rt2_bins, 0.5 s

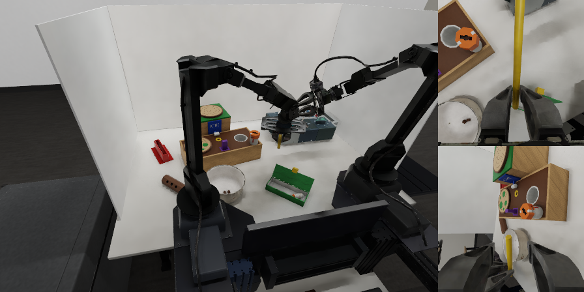R 311 -156 263, 18 87 -45, 13 -47 -87, 41. L 206 -49 203, 37 -21 -91, -47 -88 1, 10. Camera -402 323 664, 79 -17 -59, -21 -98 0

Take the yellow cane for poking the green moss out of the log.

0 119 131 124 128 128 128 108 128 130 127 129 128 129 255
